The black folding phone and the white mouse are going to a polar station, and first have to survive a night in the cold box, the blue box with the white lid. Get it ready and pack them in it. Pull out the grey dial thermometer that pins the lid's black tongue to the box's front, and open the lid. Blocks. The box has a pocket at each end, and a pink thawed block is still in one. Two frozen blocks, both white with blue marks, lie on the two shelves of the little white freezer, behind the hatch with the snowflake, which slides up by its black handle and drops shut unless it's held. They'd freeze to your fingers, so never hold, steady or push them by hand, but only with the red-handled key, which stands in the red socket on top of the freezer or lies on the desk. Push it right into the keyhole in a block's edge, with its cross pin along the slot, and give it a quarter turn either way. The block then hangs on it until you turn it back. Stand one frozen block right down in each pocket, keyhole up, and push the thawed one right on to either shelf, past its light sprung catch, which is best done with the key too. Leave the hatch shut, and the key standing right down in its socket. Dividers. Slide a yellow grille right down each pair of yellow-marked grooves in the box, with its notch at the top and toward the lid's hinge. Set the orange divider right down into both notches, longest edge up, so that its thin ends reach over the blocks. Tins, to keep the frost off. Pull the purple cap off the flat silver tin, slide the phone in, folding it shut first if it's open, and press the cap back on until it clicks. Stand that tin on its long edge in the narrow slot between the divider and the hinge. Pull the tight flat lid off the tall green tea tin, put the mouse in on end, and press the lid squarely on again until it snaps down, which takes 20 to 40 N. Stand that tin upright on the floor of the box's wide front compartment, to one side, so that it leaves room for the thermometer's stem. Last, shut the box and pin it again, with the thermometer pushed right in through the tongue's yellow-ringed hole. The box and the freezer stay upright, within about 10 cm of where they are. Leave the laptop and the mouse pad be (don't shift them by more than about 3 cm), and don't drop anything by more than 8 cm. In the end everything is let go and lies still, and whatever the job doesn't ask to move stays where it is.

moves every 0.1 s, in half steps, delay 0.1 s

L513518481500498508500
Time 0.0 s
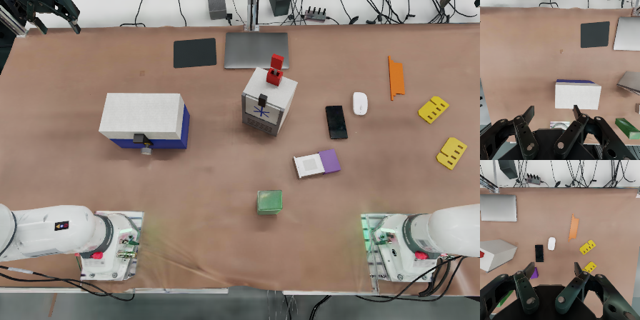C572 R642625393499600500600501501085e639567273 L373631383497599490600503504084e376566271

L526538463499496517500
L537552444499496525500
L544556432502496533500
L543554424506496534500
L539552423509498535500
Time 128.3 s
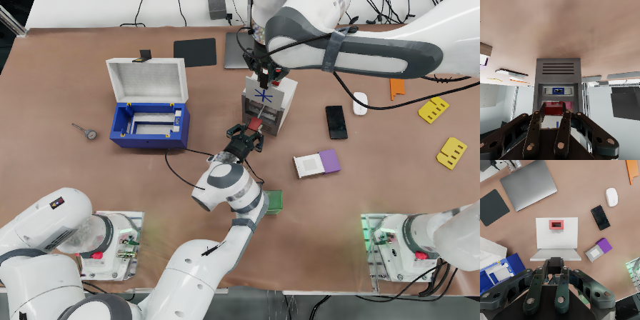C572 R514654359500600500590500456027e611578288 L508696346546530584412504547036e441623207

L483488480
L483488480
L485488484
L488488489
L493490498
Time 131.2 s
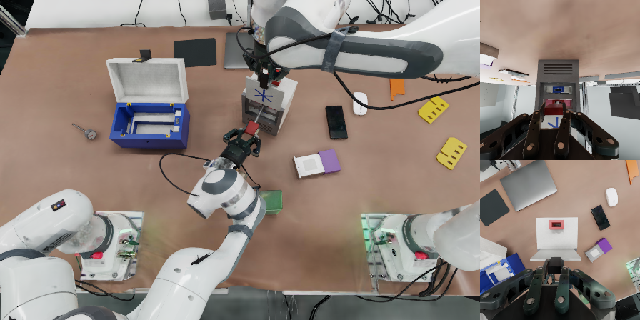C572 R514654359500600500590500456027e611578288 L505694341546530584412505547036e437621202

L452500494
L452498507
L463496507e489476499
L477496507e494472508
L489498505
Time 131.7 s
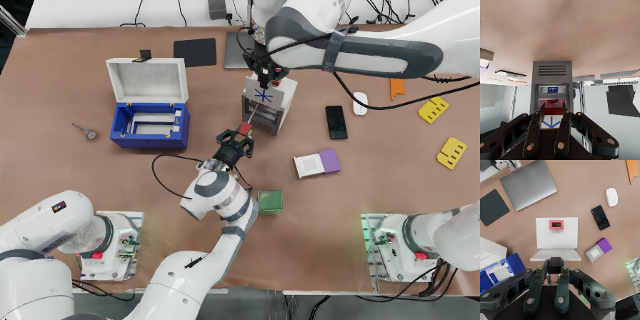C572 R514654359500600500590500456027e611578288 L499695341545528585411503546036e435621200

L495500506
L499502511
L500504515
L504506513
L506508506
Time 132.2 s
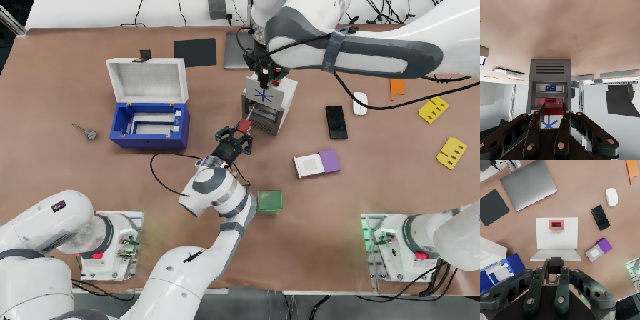C572 R514654359500600500590500456027e611578288 L498693344545527585411504545036e436619202

L508508504e504476520
L508508504e506478519
L508508504
L508508504
L508508504
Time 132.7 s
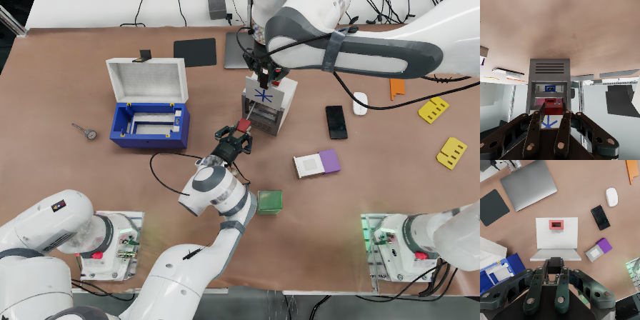C572 R514654359500600500590500456027e611578288 L498694344545528585411504545036e436618203

L506508505
L506506505
L504506505
L504506505
L504506505
L504506505
L504506505
L504506505
L504506505
L504506505
L504506505
L495506483
L484506463
L484520440
L483532424
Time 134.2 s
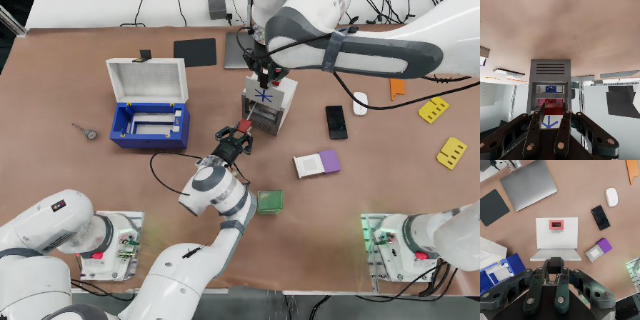C572 R514654359500600500590500456027e611578288 L498694343545529585411504546036e435617203

L483538419
L492538442
L497534471
L500530494505498503490e504550480
L501526504507498502490e509548489
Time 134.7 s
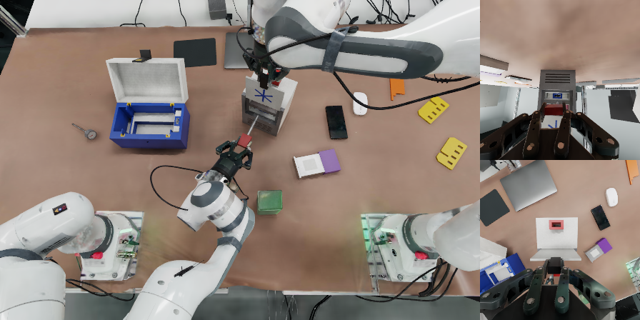C572 R514654359500600500590500456027e611578288 L498701332547531583412506547036e431619197

L508522506505498503490
L511522507
L513522507
L510524505
L510524505
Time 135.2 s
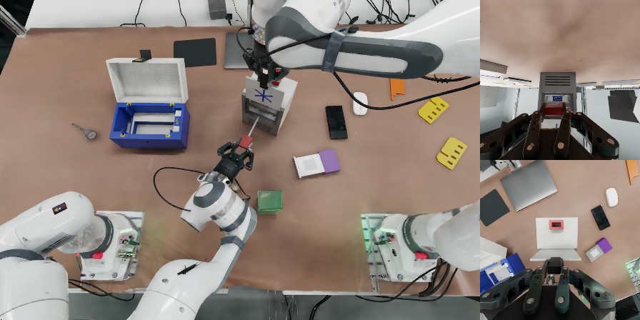C572 R514654359500600500590500456027e611578288 L500704333546531583412505547036e433621198

L507520502
L503516503
L501512502
L499512503
L499510503
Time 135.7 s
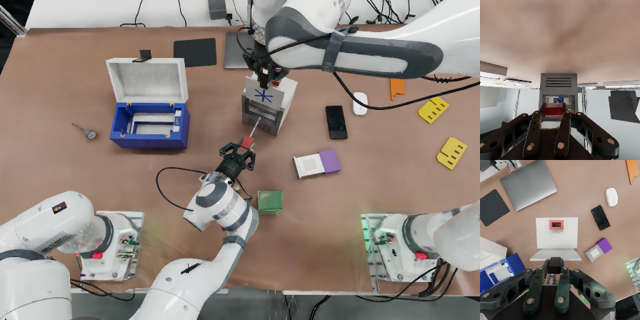C572 R514654359500600500590500456027e611578288 L501705333546530583412505547036e434623198

L498510501
L498510501
L498506501
hold
hold
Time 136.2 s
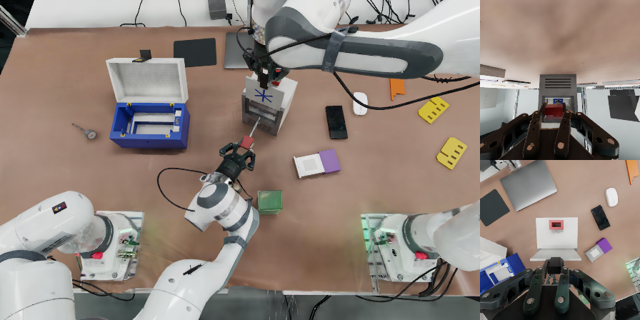C572 R514654359500600500590500456027e611578288 L501707333545530584412503547036e434626197

L501498496
L501496496
L500496494
L499496496
L499496496
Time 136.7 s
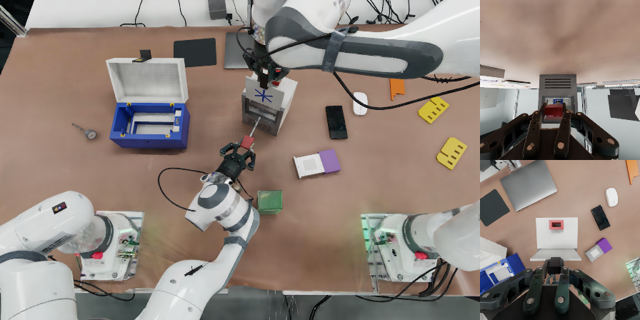C572 R514654359500600500590500456027e611578288 L501707333545529584412503547036e434627197

L497496499
L496496499
L496496499
L496496499
L500496508
L505498517495500504490
L505500515
L507502521495500504490
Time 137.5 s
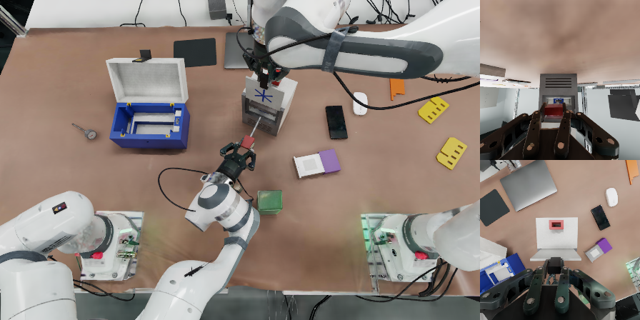C572 R514654359500600500590500456027e611578288 L501706334546529584412503547036e434627197

L512504524492500502490
L518504524492502502490
L520506523494502502490
L522506523494502502490
L524508522
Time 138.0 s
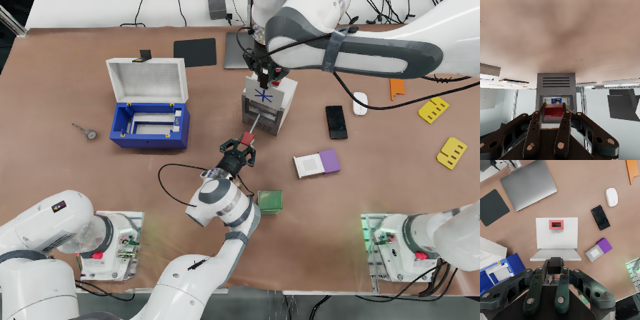C572 R514654359500600500590500456027e611578288 L501706337545530584411503546036e436626200

L522508516
L520510511
L517510507
L516512504496504501490
L515512502496504501490
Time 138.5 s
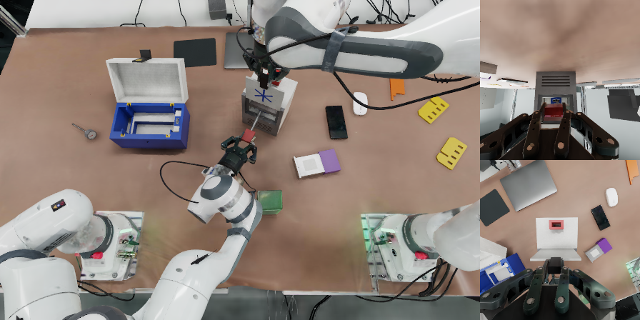C572 R514654359500600500590500456027e611578288 L502705339544530584411503546036e438625202

L515512502496504501490
L514510504
L509506503
L505502503
hold
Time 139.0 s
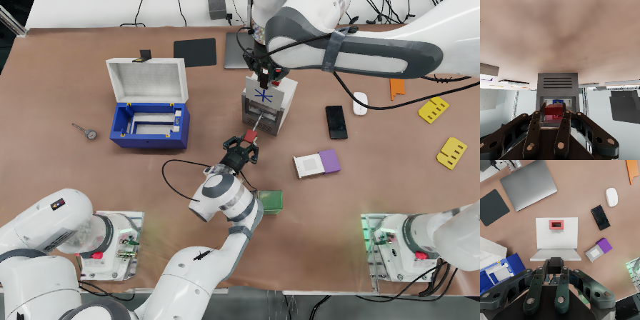C572 R514654359500600500590500456027e611578288 L504707340545532583412504547036e439624204

hold
hold
hold
hold
hold
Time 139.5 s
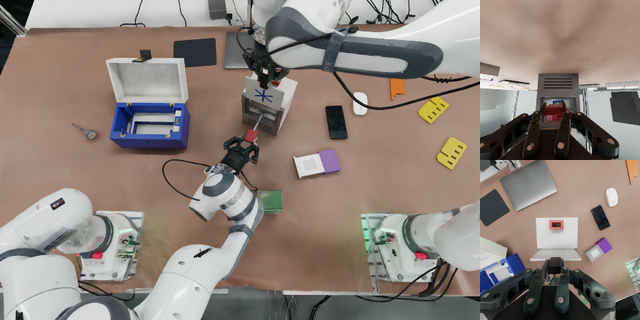C572 R514654359500600500590500456027e611578288 L504707339546533583412504547036e439622205

hold
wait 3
L499498504
L503498510
L505498515
L506498519
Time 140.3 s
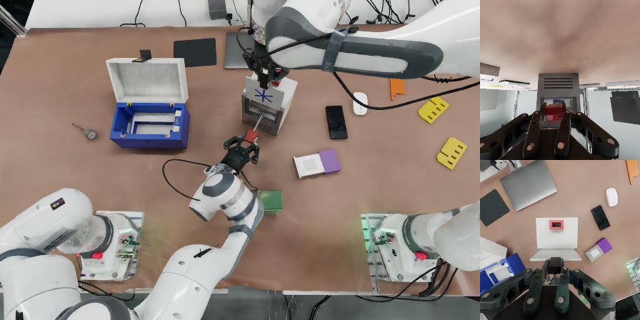C572 R514654359500600500590500456027e611578288 L504707339546532583412504547036e439622205

L505500524
L508502527
L509502522
L508504519
L508504512
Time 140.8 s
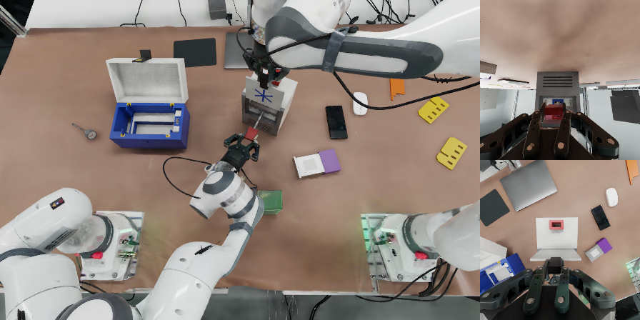C572 R514654359500600500590500456027e611578288 L505706342546531583412504547036e440622206

L505504511
L507504510
L505504511
L505504511
L504502507
L503502503
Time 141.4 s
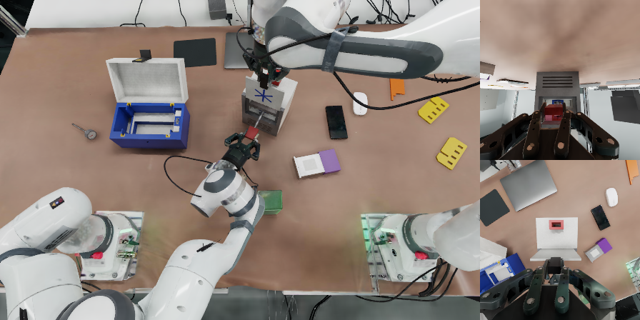C572 R514654359500600500590500456027e611578288 L505706343546532583412503547036e441622207

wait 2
L499502496
L499502496
L499502496
L497502497
hold
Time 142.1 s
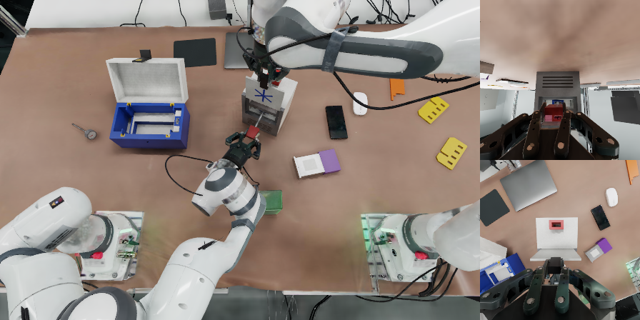C572 R514654359500600500590500456027e611578288 L506707343546532583412503547036e441623208

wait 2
L504500513
L510500524
L515500535
L514500533
L517500535
L516500531
L515502529
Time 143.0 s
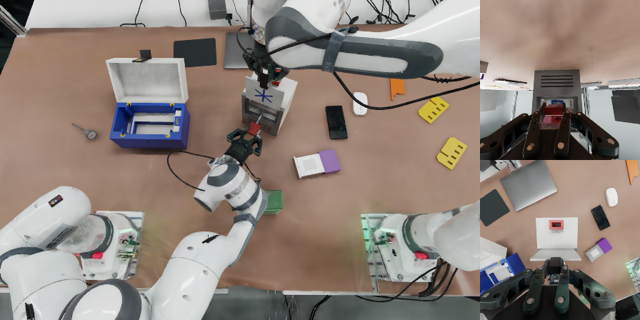C572 R514654359500600500590500456027e611578288 L507706347546532583412503547036e443623211

L515502527
L513500527
L513500527
L512500524
L510500518
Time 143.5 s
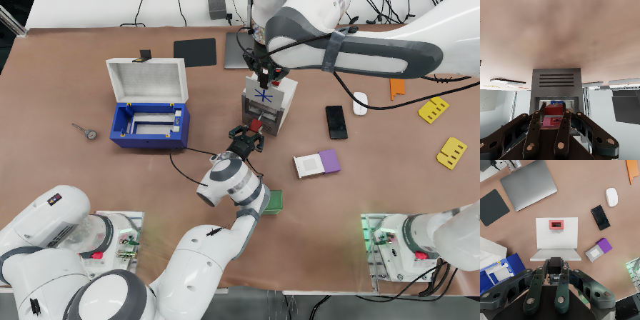C572 R514654359500600500590500456027e611578288 L509707350545532583412502547036e445623214

L509500514
L505500511
L505500509
L505500509
L504500507
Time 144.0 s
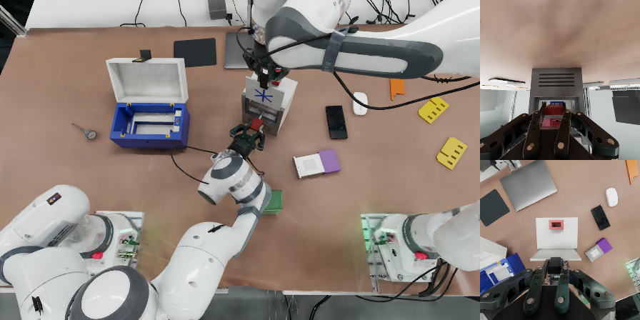C572 R514654359500600500590500456027e611578288 L510707352545532583412503547036e446623216

L504500505
L501498502
L500498500493500483490
L502498499486500469490
L499498498481500458490
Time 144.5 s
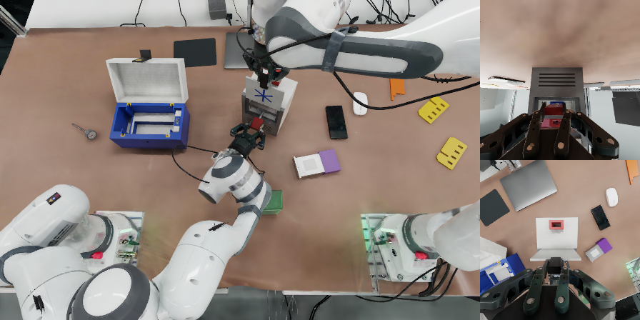C572 R514654359500600500590500456027e611578288 L510707352546532583412506547036e446622217

L499496498476500451490
L501494497473500448490
L501494497471500448490
L501492497471498446490e484408570
L499492498471498446490e485418567
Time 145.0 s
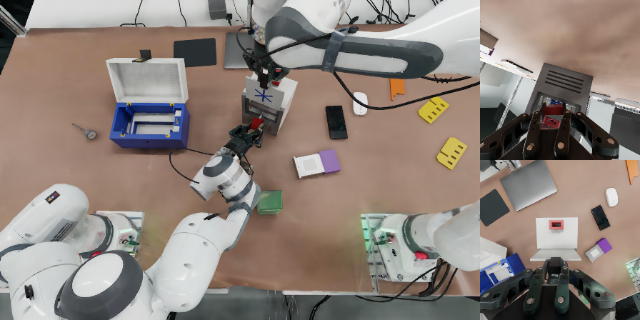C572 R514654359500600500590500456027e611578288 L510707352556527579419537545036e445615221

L499492498473498446490
L499492498473498448490
L497492499473498448490
L497490499474498449490
L497490499473498448490
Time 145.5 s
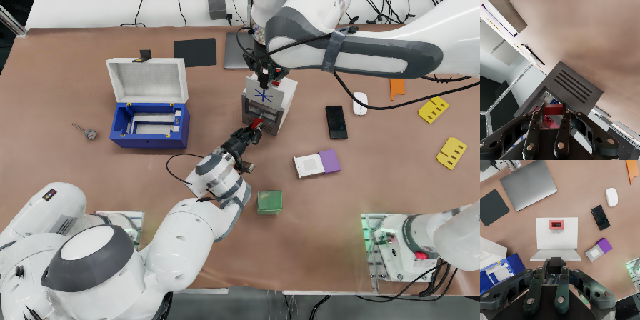C572 R514654359500600500590500456027e611578288 L511707352563519575436568536036e445608229

L497490499473498448490
L496490499473498448490
L496490499474496449490
L496490499472496450490
L496490499472496450490
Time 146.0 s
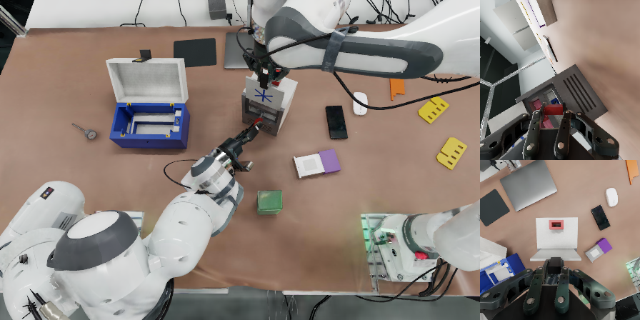C572 R514654359500600500590500456027e611578288 L511707352568509572462589525036e446607234

L496490499473494448490e503496522
L494492500473494448490e503502518
L494492500474494449490
L492492500474494449490
L492494502482494464490
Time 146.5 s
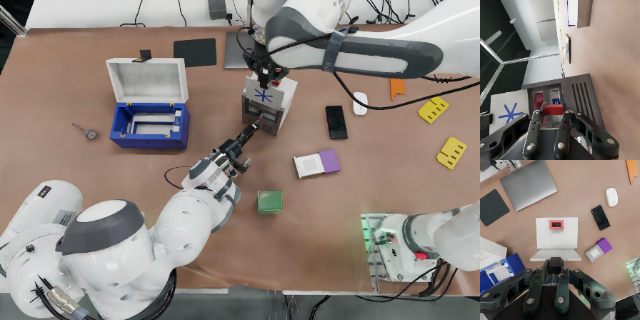C572 R514654359500600500590500456027e611578288 L511706352570500572493599508036e447607238

L492496502491494478490
L492496502496494489490
L492498502498494494490
L492498502501494496490
L492498502501494496490
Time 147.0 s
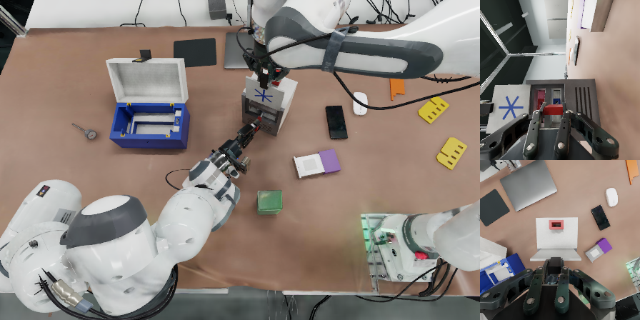C572 R514654359500600500590500456027e611578288 L511706352570496572503600502036e448608240

L492498502501494497490
L490498503
L490498503
L490498503
L490498503
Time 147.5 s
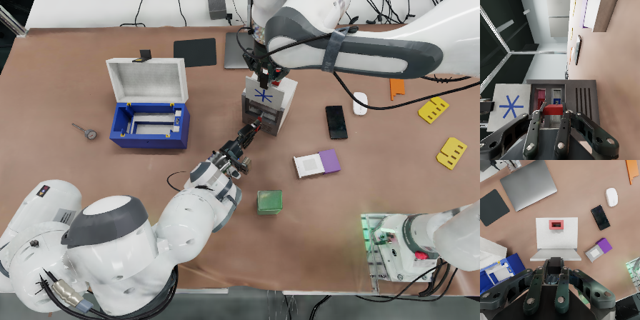C572 R514654359500600500590500456027e611578288 L512706352568495573506600501036e448608239

L490498503
L492498502
L494498502
L494498502
L494496500
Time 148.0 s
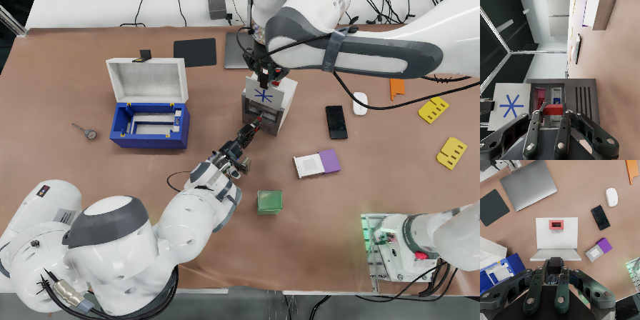C572 R514654359500600500590500456027e611578288 L511706352568495574505600502036e448608239

L482496474
L469496447
L471496440
L468494418
L466494404
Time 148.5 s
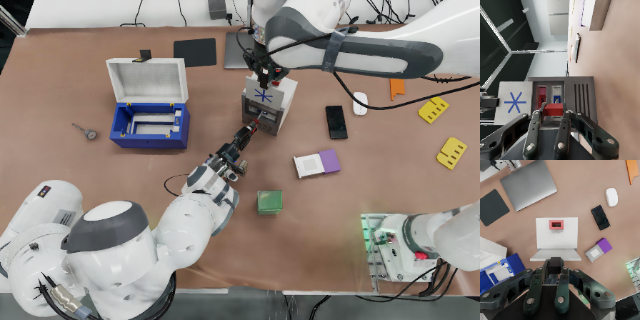C572 R514654359500600500590500456027e611578288 L507706349566494574505600504036e447608237

L471492413
L470492403496504499490
L471490398494504500490
L482488414496504499490
L480488408496504499490e458454465
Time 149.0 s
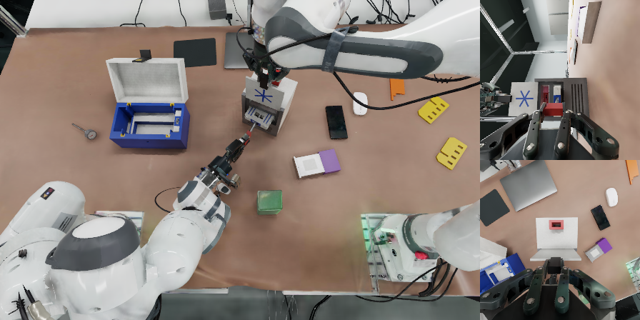C572 R514654359500600500590500456027e611578288 L501707338566494575505600504036e444605230

L476486403
L479484406
L466470418492490496490
L454452439491474490490
L447438458486462488490
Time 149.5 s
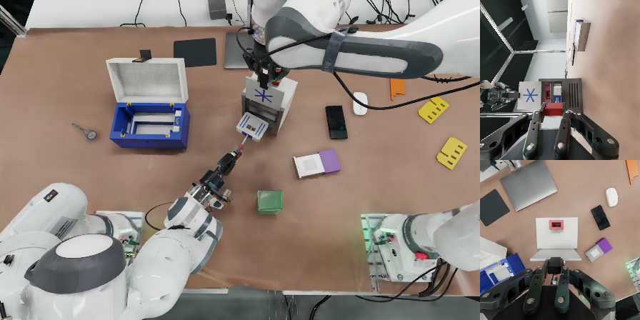C572 R514654359500600500590500456027e611578288 L492707325562494578505600503036e438600224

L446434468481458487490
R500526500 L445438477476456489490
R500554500 L442440482474456489490
R500578500 L441446487472456490490
R500592500 L443448491470458490490e401406566
